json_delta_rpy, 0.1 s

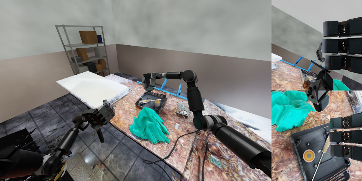R 646 -103 192, -41 3 -91, -91 -9 41, 33, tips -110 -66 130, -103 -104 131, -79 -123 130, -55 -140 122. L 492 147 147, 90 -43 -4, -14 -38 91, 1, tips -111 74 123, -86 83 112, -60 96 111, -38 115 105. Base. Camera 34 1 601, 83 -1 -55, 0 -100 0

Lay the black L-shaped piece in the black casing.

{"right": {"position": {"x": -5.1, "y": 15.0, "z": 6.3}, "rotation": {"roll": 3.9, "pitch": 4.7, "yaw": -1.2}, "grip": 0.28}, "left": {"position": {"x": 0.1, "y": -6.6, "z": 10.4}, "rotation": {"roll": -0.3, "pitch": -2.1, "yaw": 0.9}, "grip": 0.00}}
